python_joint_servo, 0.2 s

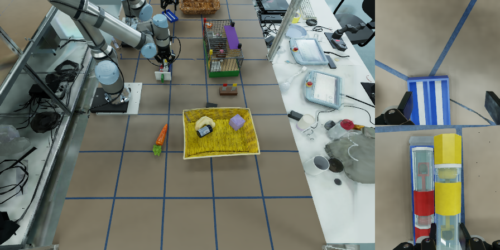R joints 107 -96 140 -136 -90 -71, 283 -145 74, 0 1 -100, 100 -4 0, 30. L joints -44 -70 -147 -55 85 106, 288 446 87, 3 -10 -99, -87 -49 2, 88. Camera 428 -1120 979, 0 50 -87, 100 0 0
right.servo_j([1.868, -1.670, 2.451, -2.373, -1.577, -1.237])
right.gripper.move(0.030)
left.servo_j([-0.775, -1.217, -2.569, -0.963, 1.481, 1.856])
left.gripper.move(0.088)

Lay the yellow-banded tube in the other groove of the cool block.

right.servo_j([1.868, -1.669, 2.451, -2.374, -1.577, -1.237])
right.gripper.move(0.000)
left.servo_j([-0.599, -1.286, -2.552, -0.872, 1.560, 1.986])
